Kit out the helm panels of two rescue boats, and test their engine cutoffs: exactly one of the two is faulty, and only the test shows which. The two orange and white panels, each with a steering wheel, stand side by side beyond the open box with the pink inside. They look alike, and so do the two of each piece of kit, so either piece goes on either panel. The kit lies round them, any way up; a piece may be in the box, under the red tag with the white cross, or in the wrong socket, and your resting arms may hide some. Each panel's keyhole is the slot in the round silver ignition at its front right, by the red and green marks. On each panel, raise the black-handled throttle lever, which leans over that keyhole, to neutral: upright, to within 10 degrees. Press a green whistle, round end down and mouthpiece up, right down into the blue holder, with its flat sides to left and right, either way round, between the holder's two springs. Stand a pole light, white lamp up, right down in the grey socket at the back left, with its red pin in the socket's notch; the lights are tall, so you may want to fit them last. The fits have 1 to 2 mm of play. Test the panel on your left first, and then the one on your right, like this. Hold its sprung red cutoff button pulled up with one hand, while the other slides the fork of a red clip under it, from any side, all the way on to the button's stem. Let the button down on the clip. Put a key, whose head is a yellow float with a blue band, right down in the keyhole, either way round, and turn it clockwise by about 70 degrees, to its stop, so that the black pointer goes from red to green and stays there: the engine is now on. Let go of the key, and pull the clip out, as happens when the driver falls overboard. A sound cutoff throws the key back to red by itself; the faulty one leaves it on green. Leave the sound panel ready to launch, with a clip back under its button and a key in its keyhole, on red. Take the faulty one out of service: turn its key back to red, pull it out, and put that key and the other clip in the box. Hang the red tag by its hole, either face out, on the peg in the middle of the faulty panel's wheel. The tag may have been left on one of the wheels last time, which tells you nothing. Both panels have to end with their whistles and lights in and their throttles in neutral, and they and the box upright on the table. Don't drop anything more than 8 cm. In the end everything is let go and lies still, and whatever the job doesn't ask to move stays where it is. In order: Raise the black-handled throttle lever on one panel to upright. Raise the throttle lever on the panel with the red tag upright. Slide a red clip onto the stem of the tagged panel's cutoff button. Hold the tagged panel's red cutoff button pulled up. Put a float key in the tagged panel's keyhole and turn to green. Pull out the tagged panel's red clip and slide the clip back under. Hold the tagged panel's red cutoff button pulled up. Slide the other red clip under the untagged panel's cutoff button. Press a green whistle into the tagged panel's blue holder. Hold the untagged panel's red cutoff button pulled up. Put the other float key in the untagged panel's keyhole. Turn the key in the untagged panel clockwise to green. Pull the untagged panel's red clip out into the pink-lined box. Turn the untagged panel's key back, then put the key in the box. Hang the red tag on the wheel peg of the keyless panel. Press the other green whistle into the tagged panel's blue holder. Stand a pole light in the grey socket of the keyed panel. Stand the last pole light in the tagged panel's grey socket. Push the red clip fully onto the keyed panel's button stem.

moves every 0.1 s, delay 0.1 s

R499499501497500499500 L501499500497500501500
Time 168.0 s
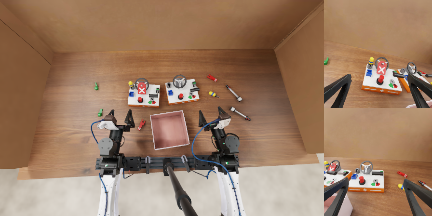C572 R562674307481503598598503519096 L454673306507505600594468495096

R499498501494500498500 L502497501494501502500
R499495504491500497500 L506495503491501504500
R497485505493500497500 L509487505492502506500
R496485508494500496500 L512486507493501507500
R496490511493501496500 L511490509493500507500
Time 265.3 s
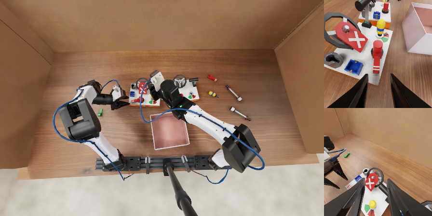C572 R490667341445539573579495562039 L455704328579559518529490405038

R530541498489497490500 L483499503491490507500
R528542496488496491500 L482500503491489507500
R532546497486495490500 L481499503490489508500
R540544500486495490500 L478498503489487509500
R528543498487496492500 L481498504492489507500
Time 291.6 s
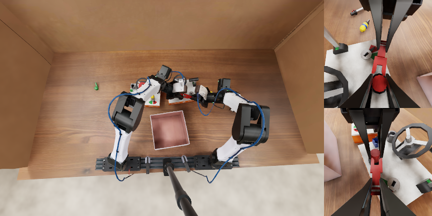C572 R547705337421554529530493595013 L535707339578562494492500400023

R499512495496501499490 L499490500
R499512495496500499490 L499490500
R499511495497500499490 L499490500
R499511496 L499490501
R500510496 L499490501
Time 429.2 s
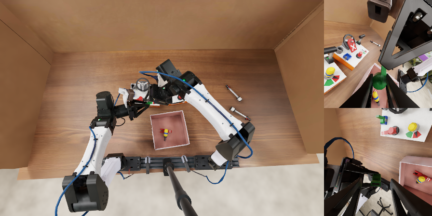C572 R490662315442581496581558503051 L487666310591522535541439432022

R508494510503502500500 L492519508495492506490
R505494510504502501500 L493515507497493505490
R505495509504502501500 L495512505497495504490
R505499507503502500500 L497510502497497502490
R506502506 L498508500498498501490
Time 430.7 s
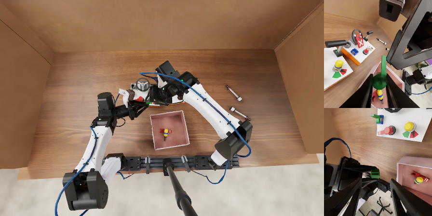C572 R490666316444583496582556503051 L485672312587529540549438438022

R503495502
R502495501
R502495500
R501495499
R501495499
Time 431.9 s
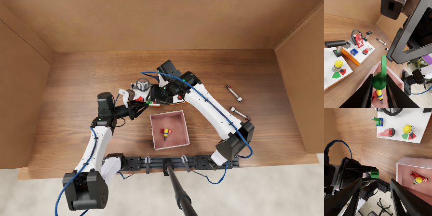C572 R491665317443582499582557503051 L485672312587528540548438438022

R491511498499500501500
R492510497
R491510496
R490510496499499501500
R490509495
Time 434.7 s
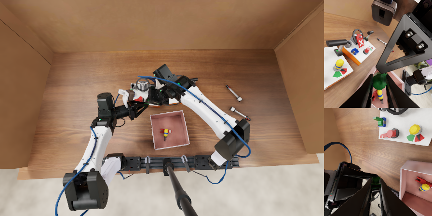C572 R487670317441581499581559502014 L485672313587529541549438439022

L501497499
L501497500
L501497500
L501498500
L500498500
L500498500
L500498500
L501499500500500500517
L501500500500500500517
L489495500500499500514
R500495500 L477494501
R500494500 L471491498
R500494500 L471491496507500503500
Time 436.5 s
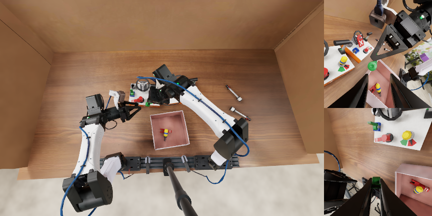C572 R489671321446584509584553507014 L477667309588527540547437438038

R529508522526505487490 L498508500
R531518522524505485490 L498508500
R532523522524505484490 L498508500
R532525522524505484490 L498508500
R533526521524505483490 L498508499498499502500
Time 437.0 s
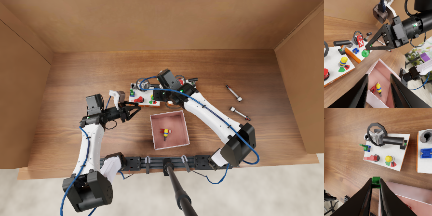C572 R496676329456583535590540517014 L477667309588527540547438437037

R535526522523506483490 L498507500
R537526522523506483490 L498507501
R537524522523507483490 L498506501
R535522519522506483490 L499505500
R529514513516505486490 L499504500
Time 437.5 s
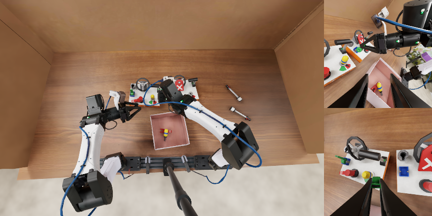C572 R505688338471572563596519521014 L476668309587529540549439438038

R528512511514505486490 L500503499
R525510511514505488490 L500503499
R525512510513505488490 L500502499
R523514507509505489490 L500502499
R520515505505505490490
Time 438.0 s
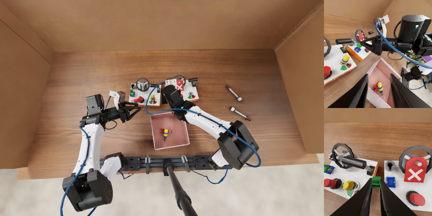C572 R509690342479561577598506521014 L476669309587529541549438439037

R518518503502504491490
R518519502501504492490
R517518502500504493490
R516518502499503494490
R515518502499503494490
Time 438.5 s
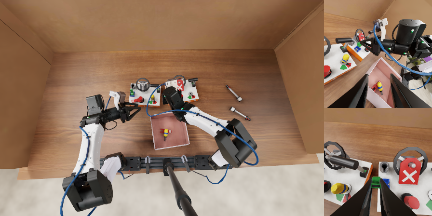C572 R512693343484559579598501520014 L476669309587529540549438439038

R514517500498503495490
R512514499498503495490
R511511499499503496490
R511511499499503496490
R511511499499503496490
R511511499499502496490
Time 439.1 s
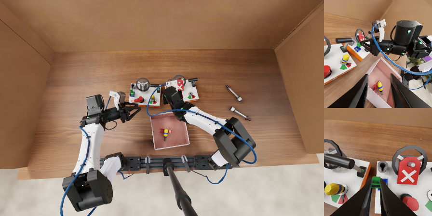C572 R513695343485560579598499519014 L476669309587529540549438439037

R509509499499502497490
R506505500
R502501500
hold
hold
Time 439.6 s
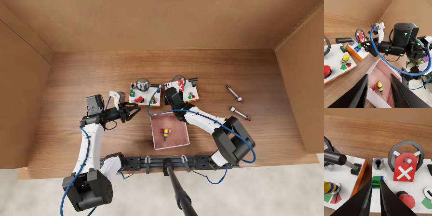C572 R515697343488561578598496517014 L476669309587529540549438439037

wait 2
R500502501
R501503502
R502505502
R502507501498500500490
R501507501
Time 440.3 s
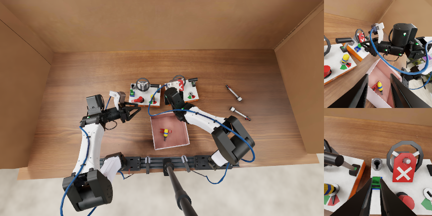C572 R515698344489561579599496517014 L476669309587529540549438439038

R499506501
R498505500499499500490
R497504499
R498504499498499500490
R498505498
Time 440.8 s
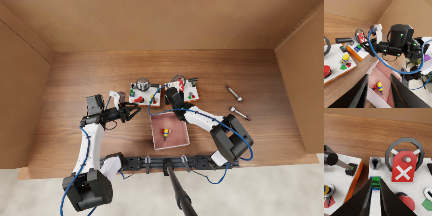C572 R516700344490562578599496516014 L476669309587529540549438439038

R498508497
R499511496498498499490
R498513495
R498516493498498499490
R499519491497498499490
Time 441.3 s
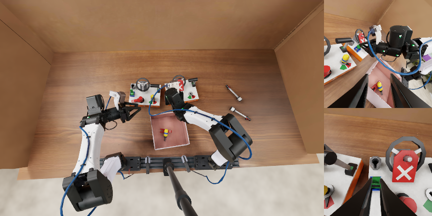C572 R516701345490561579599496516014 L476669309587529540549438439038

R499518490496498498490
R500513492497498498490
R501510494498499498490
R501509497497499498490
R500508499497500498490
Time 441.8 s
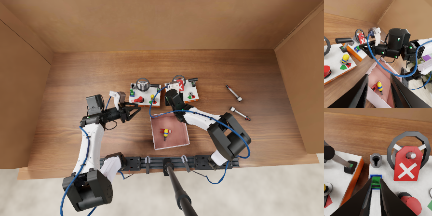C572 R516703344488561579598497517014 L476669309587529540549438439038

R499507500497500498490
R499507500497500498490
R499507499497499498490
R499503500498499498490
R499501501
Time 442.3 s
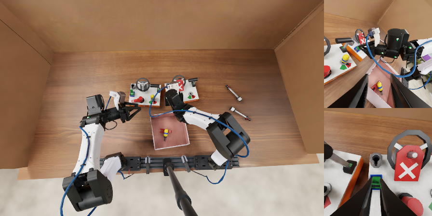C572 R516704344489561578598496517014 L476669309587529540549438439038

R499500501
hold
hold
hold
hold
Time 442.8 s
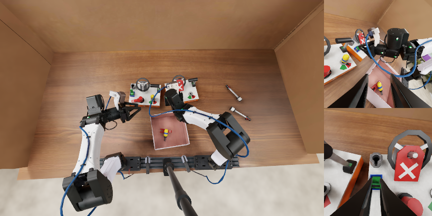C572 R516704344489562578598495518014 L476669309587529540549438439038

hold
hold
hold
R499500500500500500532
R500500500500500500532
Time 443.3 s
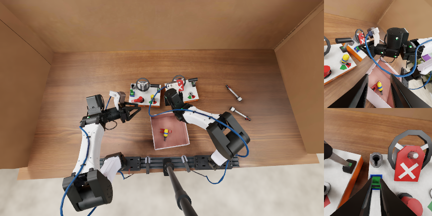C572 R516704344490563577598494518018 L476669309587529540549438439038

R498491493500499501522
R495480486
R500471485502499502500
R504463487504499504500
R516467485502496502500
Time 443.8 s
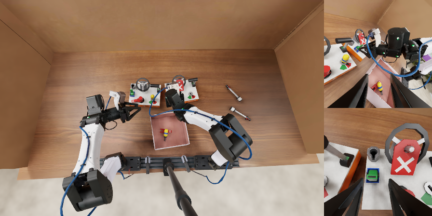C572 R518703342491566575598492518045 L476669309587529540549438439038

R528476483498494500500
R524483486498493499500
R525484488498491499500
R526487484496489499500
R533487483495488498500
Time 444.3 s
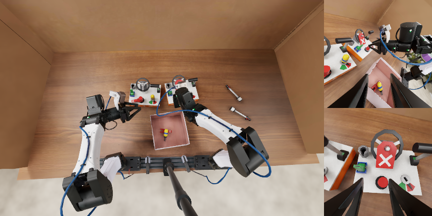C572 R531696337490571570597490523045 L476669309587529540549438439038

R533485484496487499493
R531487484496486499493
R530490483496485498500
R530492484496484498500
R530493485496484498500
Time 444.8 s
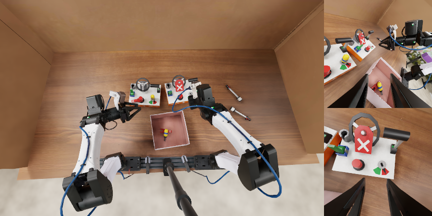C572 R550693332489579561594488533038 L476669309587529540549438439038

R529492487497483499500
R528489490499483499500
R528486494500483499500
R528483498502483499500
R529485500502483498500
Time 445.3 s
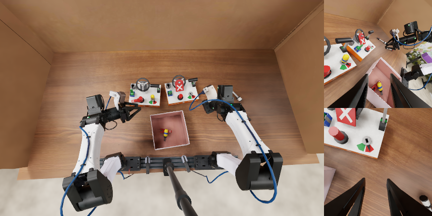C572 R566696326486587548589490544038 L476669309587529540549438439038

R530491499501483498500
R531496498500483497500
R531498499500483497500
R532499500500483497500
R533501500500483497500
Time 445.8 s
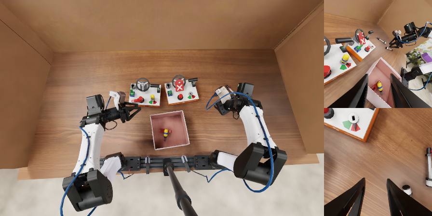C572 R582696323484591538583492556038 L476669309587529540549438439038

R534503500500484496500
R534505501500484496500
R534506500500485496500
R535509500499485496500
R536511499498486495500
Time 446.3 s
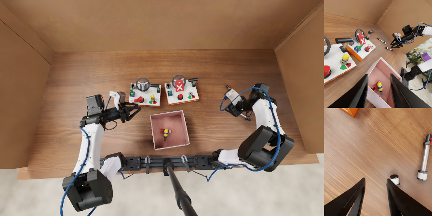C572 R598701320482594528574494567038 L476669309587529540549438439038

R537513499498486494500
R536514498498487494500
R532513498498488494500
R527512498498489495500
R522509499498491496500
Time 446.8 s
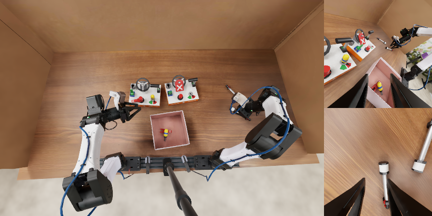C572 R613709319484597520564495576038 L476669309587529540549438439038

R517506500499493496500
R514504501499494497500
R512503502500495497500
R511503502500496497500
R509503502500497498500
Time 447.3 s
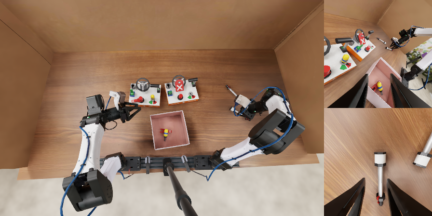C572 R619713317485598515559496581038 L476669309587529540549438439038

R509502503500497498500
R509502503501497498500
R509502503501498498500
R507501503
R505499504
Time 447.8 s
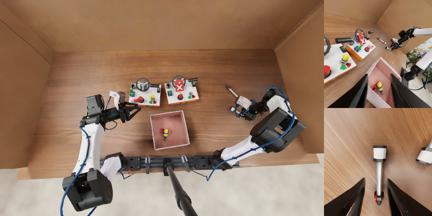C572 R622715316485598513556498583038 L476669309587529540549438439038

R503498504
R502497505
R502497505
R502497505
R502497504
R501498503
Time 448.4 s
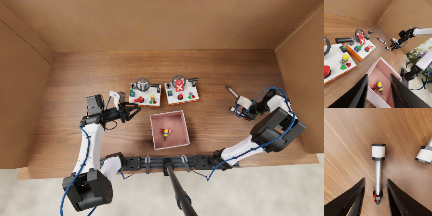C572 R622715317486598513556497583038 L476669309587529540549438439038

R500499502
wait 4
R500507501 L511494503495501500500
R501514501500498500500 L521488507490502500500
R498518499 L530482512484502501519
R494520496498498502500 L533475518481500502519
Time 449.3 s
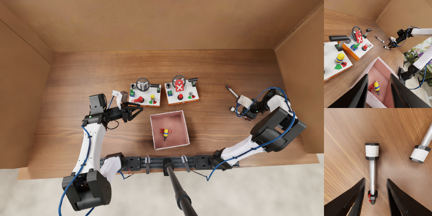C572 R624716319488598516555493583038 L482668308589531534546432443047

R492517495498499502500 L526477519484498502510
R490516492497499503500 L527480520483497502500
R490516491496500504500 L531481521482498502500
R490515491496500504500 L529482519485498502500
R491512491497500503500 L531485519485498502500
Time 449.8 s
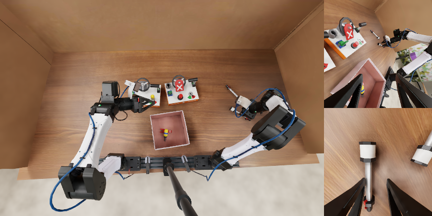C572 R625719319489598516555493584038 L493662314590537523544421457057

R491510491497500503500 L535487519484498503500
R490509491497500503500 L536489519484498502500
R491508491497500503500 L534492517486498502500
R491508491497500503500 L533494516487497502500
R493506494498500502500 L524493513492497502500
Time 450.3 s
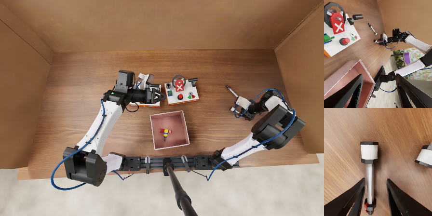C572 R624721319488598515555494584038 L507661318590542512544414474057

R495504496 L513491511497497502500
R497503498499500501462 L506490509501497501500
R498501500500500501462 L505490508503498501500
R499501500500500500487 L504491507503498501500
R499500501500500500490 L505491507504499501500
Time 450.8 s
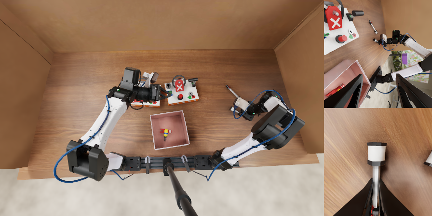C572 R623722317486598514555496584011 L510661320589544510545413482057

R499500500500500500490 L504492506504499501500
R499500500500500500490 L503495504
L501498502
hold
R498491500
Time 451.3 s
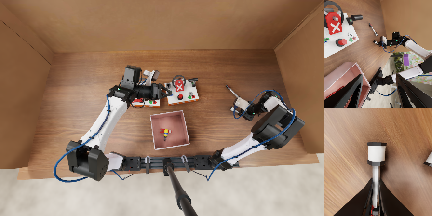C572 R623722317486598514555496584011 L511660321589545513546414480057

R497482500
R486473501502499502490
R477464505504499502490
R476461509507499501490
R471461508508500502490
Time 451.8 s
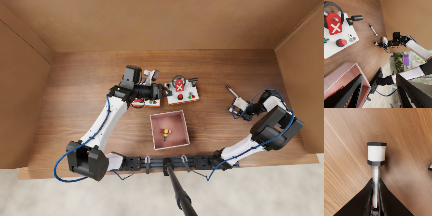C572 R617718316483598511553500585011 L511659322589545513547414480057

R467465506507500504490
R463465504506500505490
R474472505506500503490
R474473505506501503490
R469472504506501504490
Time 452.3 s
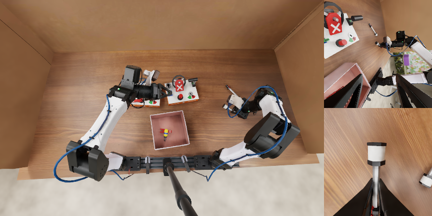C572 R605708317477596516551498586011 L511659322589545513547414479057

R462468503506500505490
R473472504506501504490
R473473504506501504490
R468474502505501505490
R460470502506500506490
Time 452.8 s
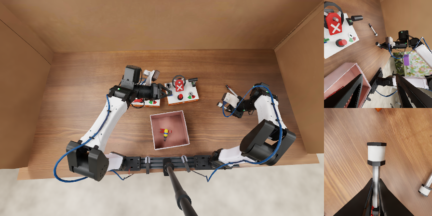C572 R594701317472594519550498587011 L511659322589545513547414479057

R471474503506501505490
R471474502505502505490
R467474501504501506490
R459470501505500506490
R471475501505501505490
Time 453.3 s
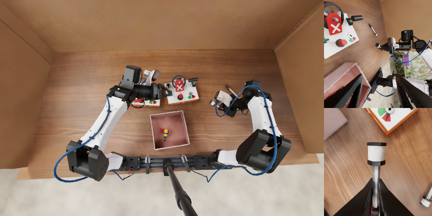C572 R580694317466592521548497588011 L511659322589545513547414479057

R470476500505502506490
R467476500504502506490
R459472500505501507490
R471475500504502506490
R471475499504502507490
